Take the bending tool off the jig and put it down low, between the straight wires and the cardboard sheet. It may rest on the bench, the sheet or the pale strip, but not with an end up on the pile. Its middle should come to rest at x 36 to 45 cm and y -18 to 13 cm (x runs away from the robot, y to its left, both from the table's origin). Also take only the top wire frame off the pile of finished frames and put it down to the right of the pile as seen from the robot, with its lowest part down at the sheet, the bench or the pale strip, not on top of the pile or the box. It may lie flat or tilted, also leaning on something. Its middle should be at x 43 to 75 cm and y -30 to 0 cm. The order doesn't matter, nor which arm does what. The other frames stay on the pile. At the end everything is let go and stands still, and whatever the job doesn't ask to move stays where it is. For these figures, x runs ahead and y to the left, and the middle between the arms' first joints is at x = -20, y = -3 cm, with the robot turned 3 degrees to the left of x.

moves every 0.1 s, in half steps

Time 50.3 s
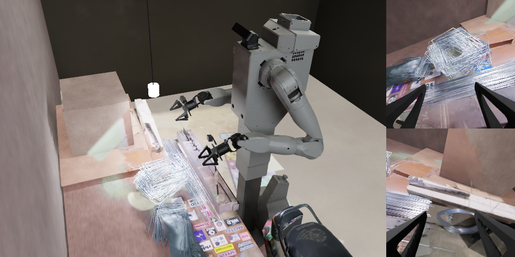C535 R467798718413537468457473586089e610801783 L509797604412537470480528594089e661801641

L506502496498514493461
L513508488497528486461
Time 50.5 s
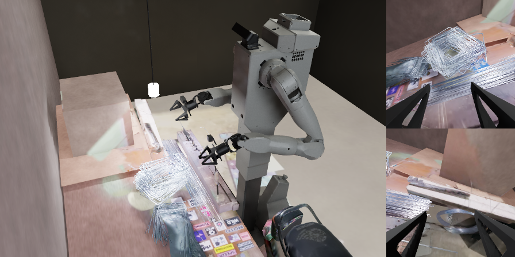C535 R467798718413537468457473586089e610801783 L509798605411540476487528595065e662800637

L517508476493532485476
L519506477493532485500
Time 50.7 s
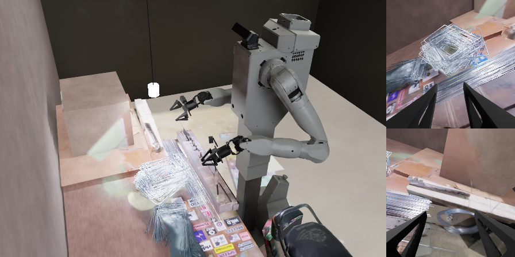C535 R467798718413537468457473586089e610801783 L511798602412544485499531595048e664797625

L517510487495534483500
L518510485494534483500
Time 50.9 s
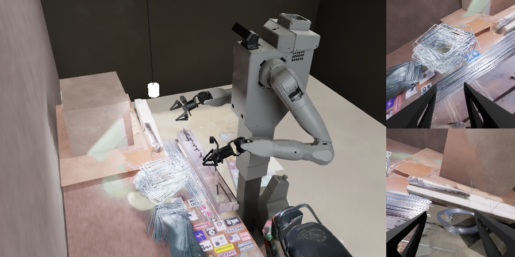C535 R467798718413537468457473586089e610801783 L512798603413549496513531594049e666792615

L518508481493534485500
L518510481494534483500
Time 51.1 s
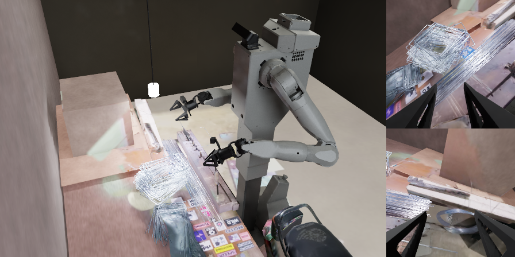C535 R467798718413537468457473586089e610801783 L514799602416553506527532591049e667787605

L518512481494534483500
L516510480495534483500
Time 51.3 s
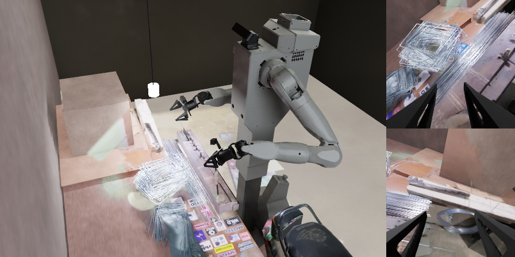C535 R467798718413537468457473586089e610801783 L516800601420558516540531586049e667782595

L516510478495532483500
L516510478493532485500
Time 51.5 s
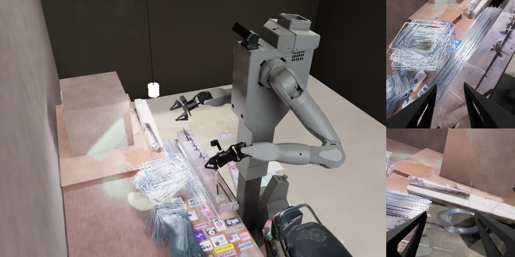C535 R467798718413537468457473586089e610801783 L517801600425562523549530582049e666777589

L516506480495532485500
L514506480495532483500
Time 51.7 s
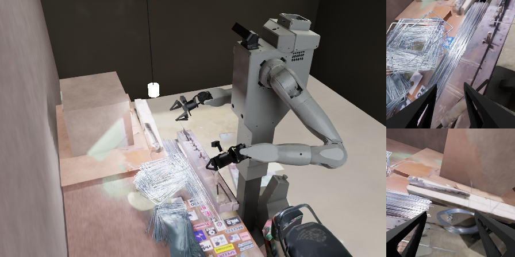C535 R467798718413537468457473586089e610801783 L520802599434568533563527572049e665770580

L513504477495532485500
L510500474494532487500
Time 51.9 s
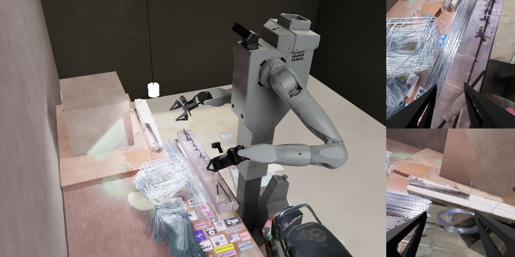C535 R467798718413537468457473586089e610801783 L522803598442571539573525564049e662765573

L511502476495532485500
L510504478495534485500
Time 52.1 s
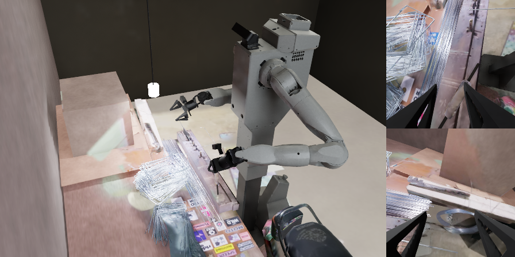C535 R467798718413537468457473586089e610801783 L524804597452575545582520554049e659759568

L507500475494534487500
L506498472494532487500
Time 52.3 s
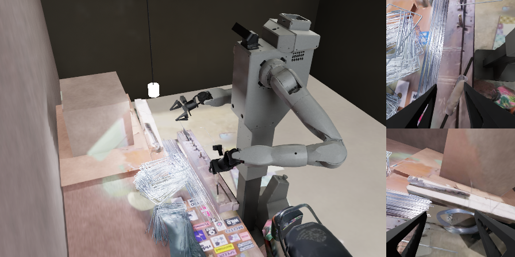C535 R467798718413537468457473586089e610801783 L526805596462578550589516542049e655755562

L505496474494530487500
L505494474494530487500
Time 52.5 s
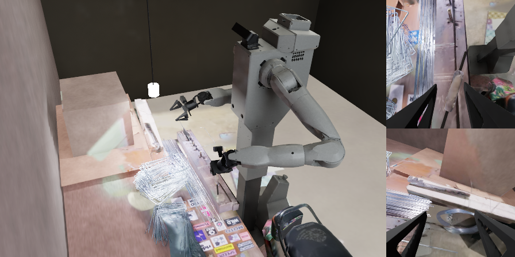C535 R467798718413537468457473586089e610801783 L528806595473581553594511531049e651751559

L497490480496518494500
L493490478495516496500
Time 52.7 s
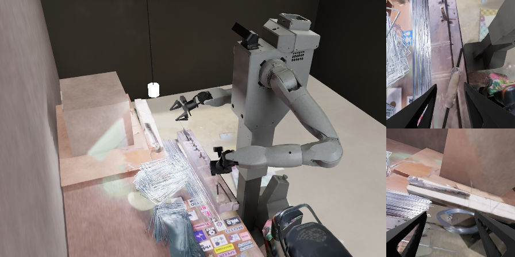C535 R467798718413537468457473586089e610801783 L529806593479582553597509524049e647749557

L500498483496520494500
L500500483496520492500
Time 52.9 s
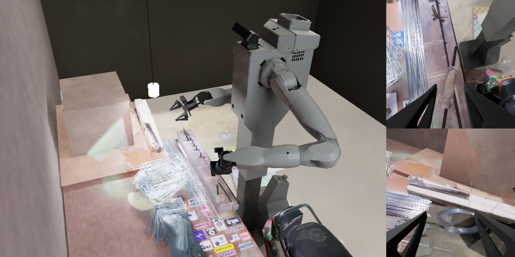C535 R467798718413537468457473586089e610801783 L531807593488583554599504516049e645750556

L494496481496520494500
L492498482496522494500
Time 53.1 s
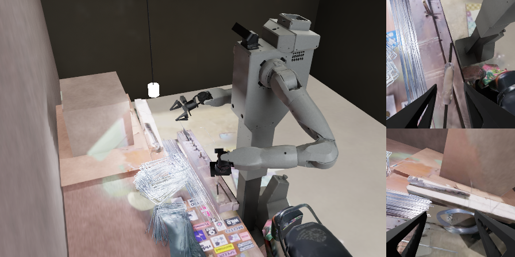C535 R467798718413537468457473586089e610801783 L531808591495584553600501507049e642750555

L490500486498518495500
L488496493500508500500
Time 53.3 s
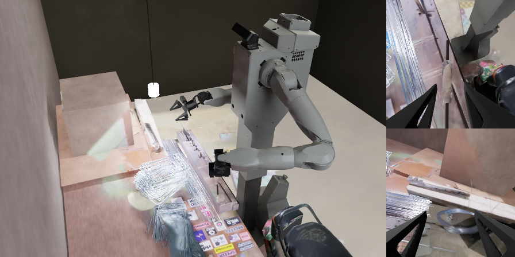C535 R467798718413537468457473586089e610801783 L532808591500585553600499502049e639752555

L488494493e491498497
L493496495
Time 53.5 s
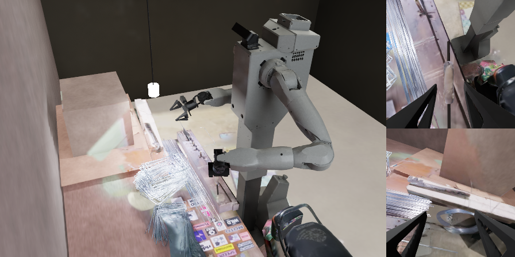C535 R467798718413537468457473586089e610801783 L531808591500585553600499501049e638753555

L495496496
L496496494
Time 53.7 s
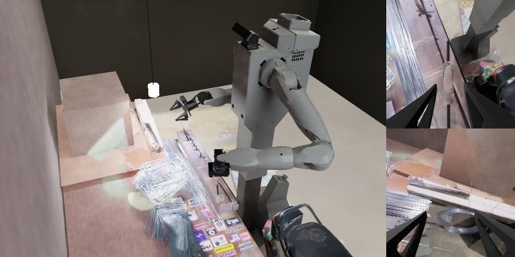C535 R467798718413537468457473586089e610801783 L531808591500585553600499501049e638752555

L494496493
L497498497
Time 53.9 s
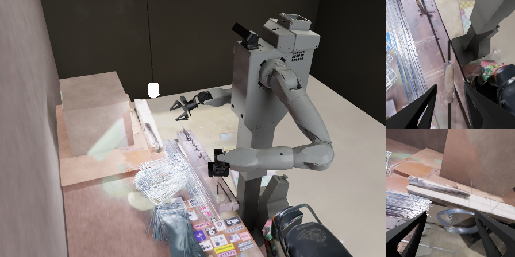C535 R467798718413537468457473586089e610801783 L530808591500585553600500501049e638752555

hold
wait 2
L497516508
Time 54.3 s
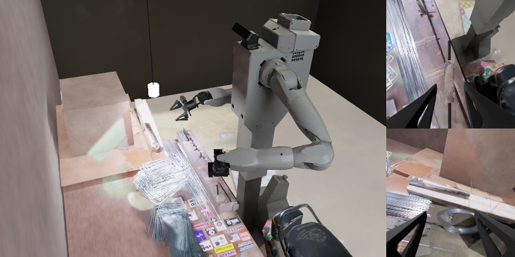C535 R467798718413537468457473586089e610801783 L530808591499585553600500501049e638752555

L496528516
L498530516
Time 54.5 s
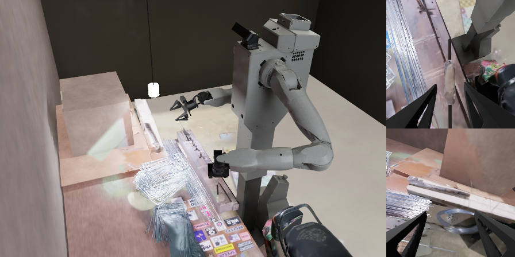C535 R467798718413537468457473586089e610801783 L530811591499585553600500501049e638753556

L498526516
L497522508e496504501
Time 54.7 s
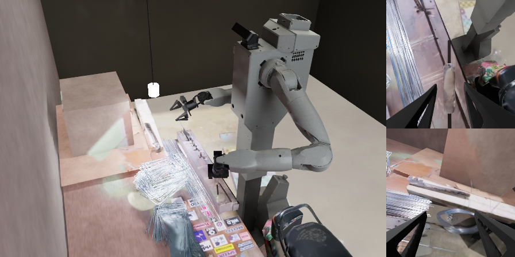C535 R467798718413537468457473586089e610801783 L530813593500585553600500501049e638755556

L498520506e496500499
L499514504
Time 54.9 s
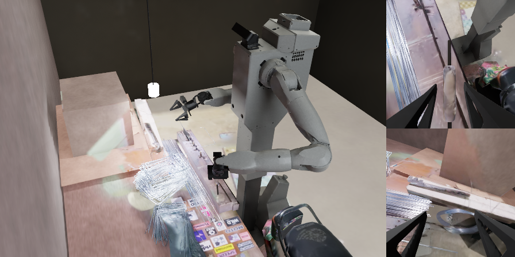C535 R467798718413537468457473586089e610801783 L530815594500584554600499501049e637755556

L497510501
L496512499
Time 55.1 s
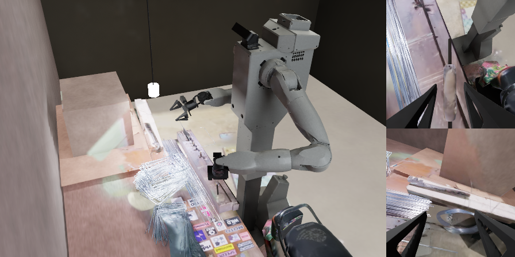C535 R467798718413537468457473586089e610801783 L530816593499585553600500502049e637755556

L498516499
L499518502
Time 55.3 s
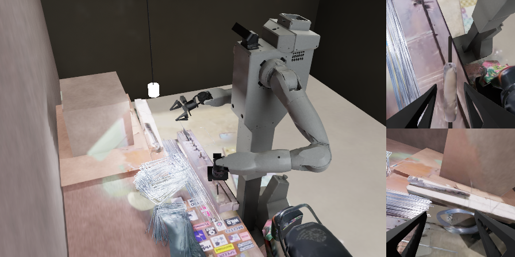C535 R467798718413537468457473586089e610801783 L530817593499585553600500502049e637756557

L499512504
L499504502
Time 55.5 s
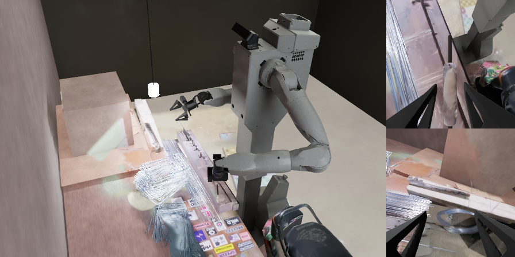C535 R467798718413537468457473586089e610801783 L530818594500585553600500502049e637756557

hold
hold
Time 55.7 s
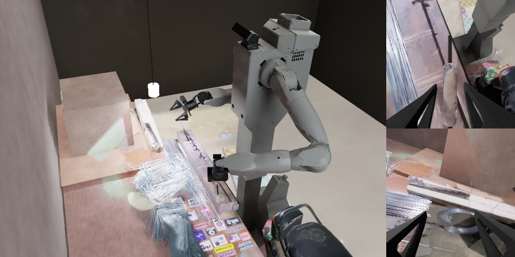C535 R467798718413537468457473586089e610801783 L530818594500585553600500502049e637756557

L499502502500498500460
L499502502500498500460
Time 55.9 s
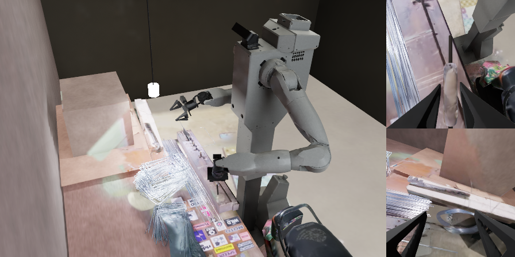C535 R467798718413537468457473586089e610801783 L530818594499585553600500502029e637756557

L502502501500500500466
L502500501500500500479
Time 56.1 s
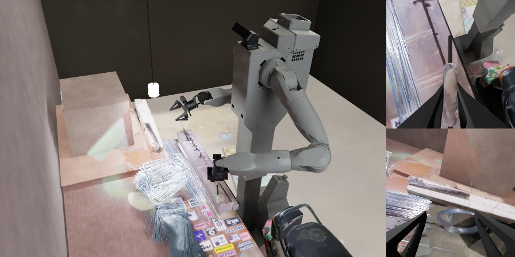C535 R467798718413537468457473586089e610801783 L530818593499585553600500502022e637756557

L502502501500500500479
L502502501500500500479
L500480500
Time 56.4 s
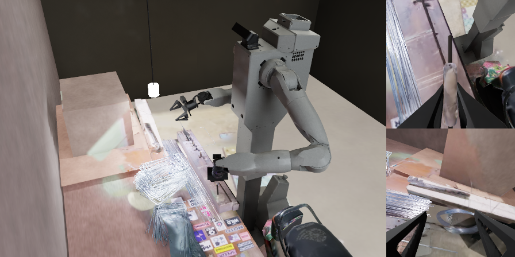C535 R467798718413537468457473586089e610801783 L530818593499585553600500502023e637756557

L500460500
L500438500
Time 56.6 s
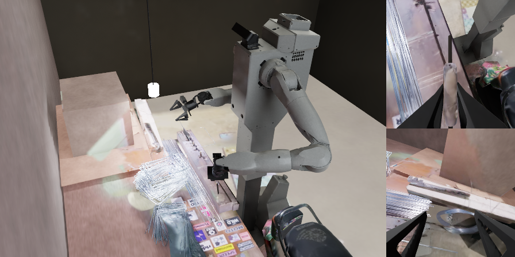C535 R467798718413537468457473586089e610801783 L530815594499585553600500503023e638755556

L500422500
L499448497
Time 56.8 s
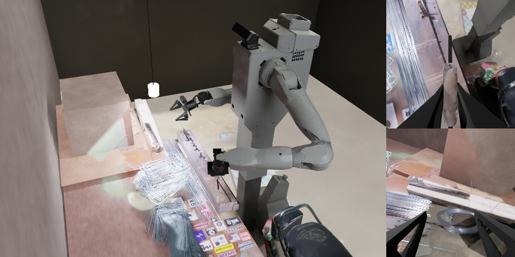C535 R467798718413537468457473586089e610801783 L529808593498585553600500503023e638752555

L501482498
L501496503
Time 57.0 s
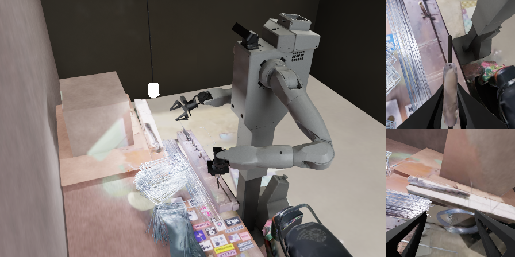C535 R467798718413537468457473586089e610801783 L530807592499585552600500503023e638750554

L501498504
L499496502
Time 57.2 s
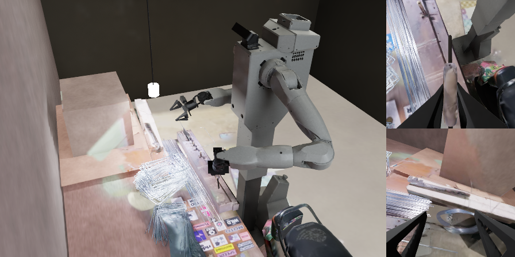C535 R467798718413537468457473586089e610801783 L530807593499585552600500503023e638750554

L499496502
L499496502
L499496502
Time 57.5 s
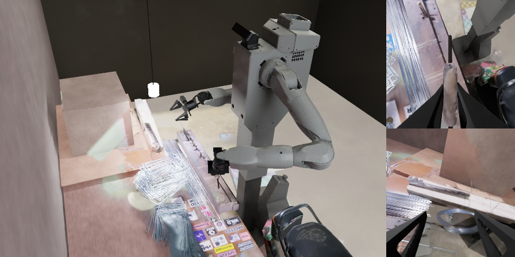C535 R467798718413537468457473586089e610801783 L530807593499585553600500503023e638750554

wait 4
L493476525
L487452548500496500490
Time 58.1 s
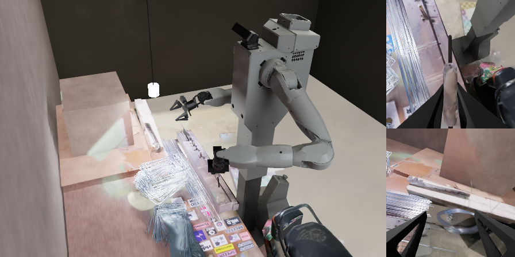C535 R467798718413537468457473586089e610801783 L530806594499585553600498503023e638750554

L480458567
L478476573
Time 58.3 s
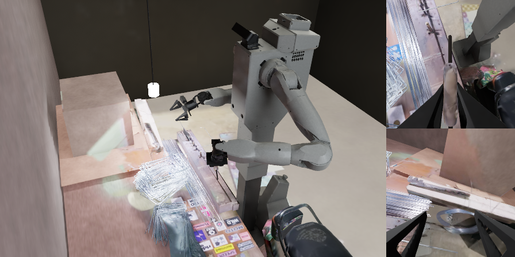C535 R467798718413537468457473586089e610801783 L528800602498585553600499505023e635752554

L478492571499498502490
L480496573e469532510
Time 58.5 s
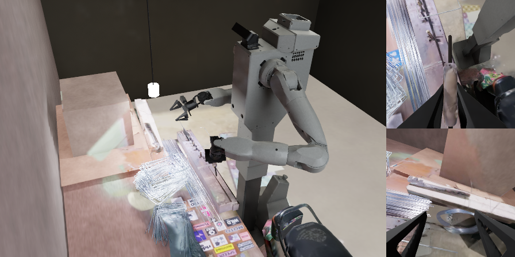C535 R467798718413537468457473586089e610801783 L526800610498585553600498506023e633756556

L476494572501498503490e464530510
L472492564
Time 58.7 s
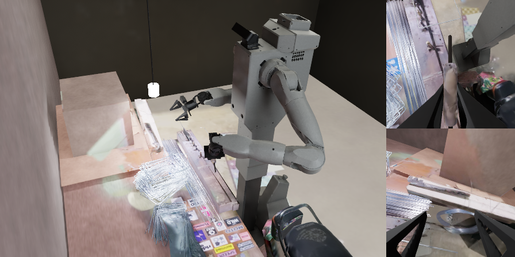C535 R467798718413537468457473586089e610801783 L525800617499585553600498506023e630759557

L470494564499496504490
L473496573
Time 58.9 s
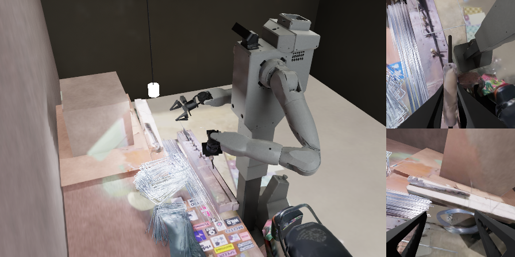C535 R467798718413537468457473586089e610801783 L523800621497585552600498508023e627762558

L475498574501498503490
L466496569
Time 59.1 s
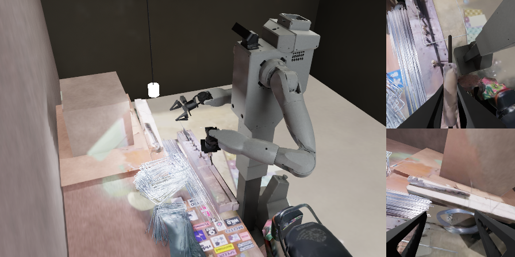C535 R467798718413537468457473586089e610801783 L521801631497585553600498509023e622768562

L460496564499496504490
L456494563e439530522
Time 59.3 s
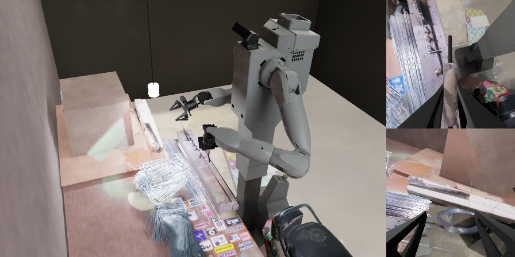C535 R467798718413537468457473586089e610801783 L518801635496585552599498510023e618771564

L450494561e434526523
L442492553501498503490
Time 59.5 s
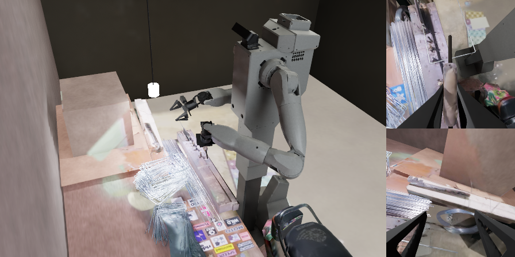C535 R467798718413537468457473586089e610801783 L514801644496585553600498510023e611774566

L435492549501494504490
L433496544
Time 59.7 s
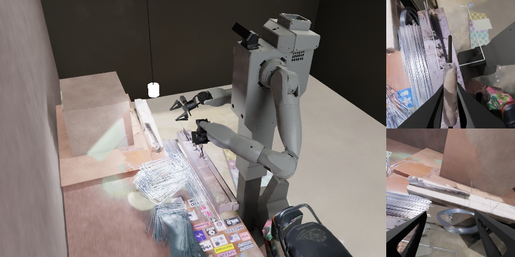C535 R467798718413537468457473586089e610801783 L509800647495585553599499512023e606777569

L432498541
L431496538499498502490
